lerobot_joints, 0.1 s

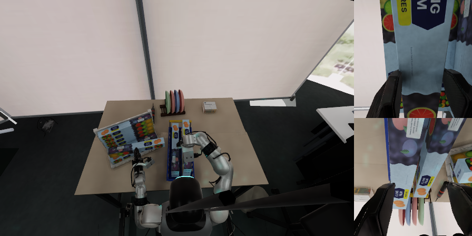R joints -143 -38 104 37 22 -57 75, 316 -15 270, 37 4 -93, -11 99 0, 55. L joints -11 21 15 -28 74 8 -27, 343 259 159, 98 20 -3, -3 -1 -100, 39. Camera -87 48 1020, 62 -3 -79, -3 -100 2
{"right_j1.pos": -143.2, "right_j2.pos": -37.9, "right_j3.pos": 104.3, "right_j4.pos": 36.9, "right_j5.pos": 21.5, "right_j6.pos": -56.6, "right_j7.pos": 74.6, "right_grip.pos": 67, "left_j1.pos": -10.8, "left_j2.pos": 21.3, "left_j3.pos": 15.3, "left_j4.pos": -27.7, "left_j5.pos": 73.8, "left_j6.pos": 7.9, "left_j7.pos": -27.2, "left_grip.pos": 48}

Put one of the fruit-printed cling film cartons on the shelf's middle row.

{"right_j1.pos": -141.9, "right_j2.pos": -39.3, "right_j3.pos": 106.5, "right_j4.pos": 32.6, "right_j5.pos": 18.2, "right_j6.pos": -51.3, "right_j7.pos": 71.7, "right_grip.pos": 68, "left_j1.pos": -13.6, "left_j2.pos": 16.9, "left_j3.pos": 11.1, "left_j4.pos": -21.4, "left_j5.pos": 83.3, "left_j6.pos": 12.6, "left_j7.pos": -22.8, "left_grip.pos": 34}
